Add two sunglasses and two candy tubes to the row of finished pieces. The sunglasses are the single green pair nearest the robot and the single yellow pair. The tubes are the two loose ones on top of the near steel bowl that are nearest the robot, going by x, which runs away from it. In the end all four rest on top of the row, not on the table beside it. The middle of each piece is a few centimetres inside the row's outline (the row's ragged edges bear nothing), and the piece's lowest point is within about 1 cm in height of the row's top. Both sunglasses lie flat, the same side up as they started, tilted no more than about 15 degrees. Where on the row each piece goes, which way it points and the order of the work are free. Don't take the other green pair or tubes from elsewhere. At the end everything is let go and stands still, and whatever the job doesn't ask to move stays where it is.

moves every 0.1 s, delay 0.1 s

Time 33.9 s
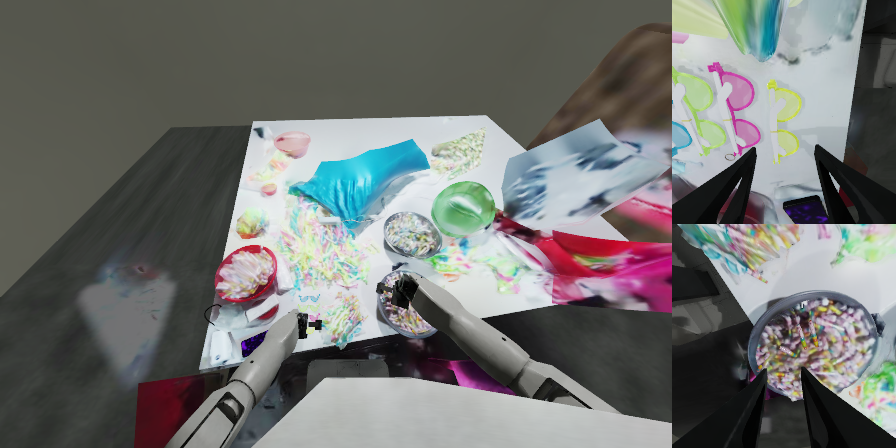C553 R560728309500600500531500595036e614640222 L448780289500600500501500400058e426651212 E500553

L502508500
L502507500
L502507500
L501507500
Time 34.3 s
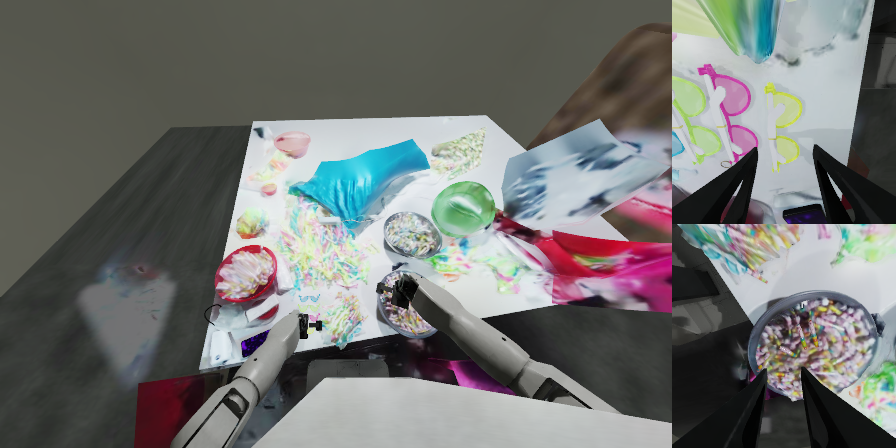C553 R560728309500600500531500595036e614640222 L448783289500600500501500400058e428651214 E500553

L501507500
L501507500
L501507500
L501507500
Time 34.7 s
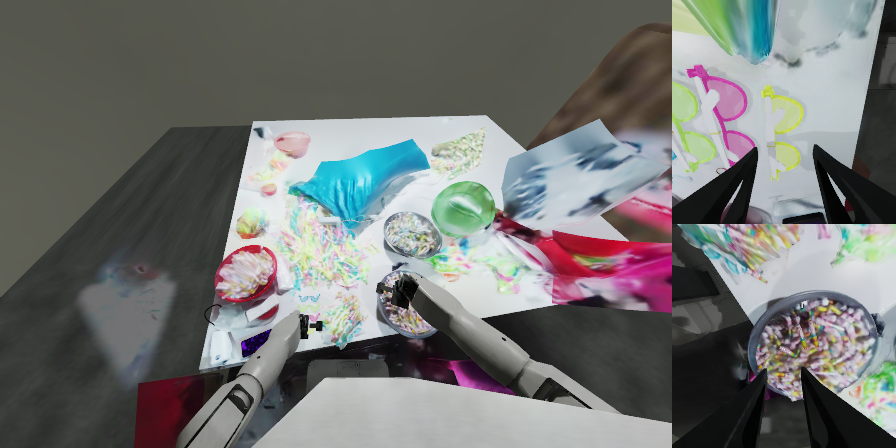C553 R560728309500600500531500595036e614640222 L448786288500600500501500400058e430652216 E500553

L501507501
L501507501
L501507501
L500507500
